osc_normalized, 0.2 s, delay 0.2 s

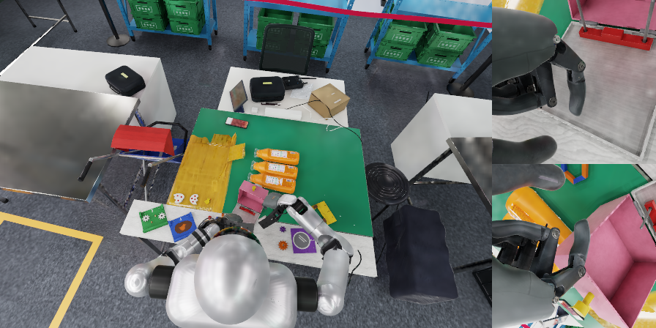R 412 -135 151, 4 6 -100, 40 91 7, 31, tips 17 101 120, 8 131 139, -4 97 79, -24 102 82, -45 98 76. L 331 19 45, -17 -32 -93, -84 55 -3, 26, tips 2 -104 118, -4 -129 141, -11 -95 78, -31 -98 78, -52 -94 71. Camera -85 -23 1341, 54 2 -84, 8 -100 3

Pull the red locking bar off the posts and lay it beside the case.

[-0.232, -0.174, -0.156, -0.017, 0.005, -0.044, 0.32, 0.000, 0.000, 0.000, 0.000, 0.000, 0.000, 0.000, 0.000, 0.000, 0.000, 0.000, 0.000, 0.000, 0.000, 0.000, 0.004, 0.005, 0.006, -0.003, -0.001, 0.006, 0.44, 0.000, 0.000, 0.000, 0.000, 0.000, 0.000, 0.000, 0.000, 0.000, 0.000, 0.000, 0.000, 0.000, 0.000, 0.000]
